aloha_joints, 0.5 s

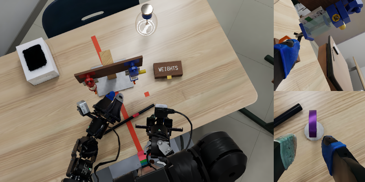R joints -34 -9 -19 104 -5 -43 -29, 180 -118 76, 55 -31 -78, -46 -89 3, 23. L joints -3 -32 41 88 -84 -31 1, 288 3 217, 62 -78 8, -44 -26 86, 69. Camera 76 21 1105, 21 -9 -97, -39 -92 0
[-0.047, -0.560, 0.715, 1.542, -1.463, -0.534, 0.016, 0.76, -0.592, -0.151, -0.326, 1.818, -0.094, -0.752, -0.511, 0.25]

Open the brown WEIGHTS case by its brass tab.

[-0.047, -0.560, 0.715, 1.542, -1.463, -0.534, 0.016, 0.77, -0.642, -0.034, -0.279, 2.092, -0.056, -0.634, -0.773, 0.22]
